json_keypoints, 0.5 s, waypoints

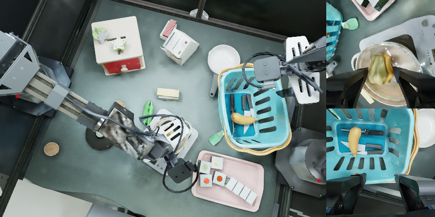R 156 -256 193, 8 4 -100, 93 35 9, 46. L -44 -22 78, 27 -27 -93, -72 59 -38, 47. Camera -119 -10 719, 22 6 -97, 27 -96 1
{"right": {"points": [146.5, -260.8, 313.0, 125.1, -268.1, 190.6, 186.6, -244.9, 196.2]}, "left": {"points": [-76.2, 10.2, 188.9, -68.0, -2.0, 65.2, -20.1, -41.4, 90.4]}}

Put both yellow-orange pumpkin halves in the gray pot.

{"right": {"points": [146.4, -260.8, 312.3, 125.2, -268.8, 189.9, 186.9, -245.3, 195.7]}, "left": {"points": [-74.2, 9.0, 186.7, -50.1, -16.1, 71.3, -33.0, -30.0, 80.3]}}
